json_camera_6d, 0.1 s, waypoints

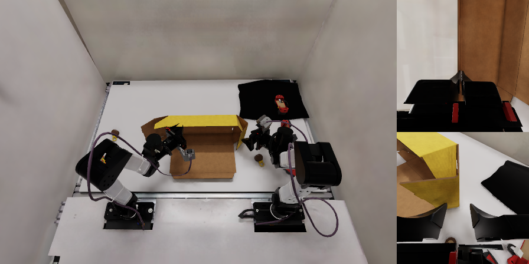R 236 18 1019, -63 -45 63, 74 -58 34, 58. L -71 -31 959, 70 -57 43, 2 62 78, 2. Camera 946, -2 -54 -84
{"right": {"position": [0.236, 0.018, 1.019], "rotation": [-0.209, -0.684, -0.699, 0.744, -0.575, 0.340], "gripper": 0.058}, "left": {"position": [-0.071, -0.031, 0.959], "rotation": [0.715, 0.537, -0.449, 0.024, 0.623, 0.782], "gripper": 0.002}}

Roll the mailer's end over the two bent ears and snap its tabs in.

{"right": {"position": [0.226, 0.019, 1.015], "rotation": [-0.221, -0.662, -0.716, 0.688, -0.626, 0.367], "gripper": 0.058}, "left": {"position": [-0.071, -0.031, 0.958], "rotation": [0.716, 0.533, -0.451, 0.022, 0.628, 0.778], "gripper": 0.000}}
